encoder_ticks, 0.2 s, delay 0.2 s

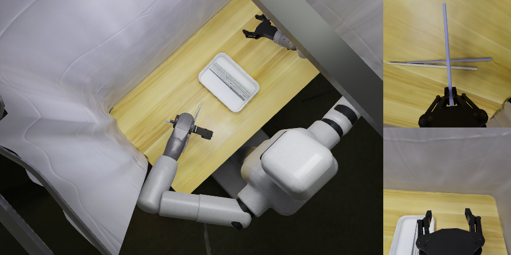R joints -9 65 14 -127 92 51 -35, 471 -325 332, 81 8 -58, 12 -99 2, 72. L joints -92 39 122 -103 4 4 -60, 360 158 86, 0 0 -100, -48 88 0, 7. Camera 295 177 1457, 3 -3 -100, -68 -73 0
1944,2785,2211,605,3094,2628,1647,72,1004,2495,3434,871,2096,2097,1361,7

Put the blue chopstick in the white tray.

1944,2785,2211,605,3094,2628,1647,72,1062,2507,3357,870,1929,2451,1384,0
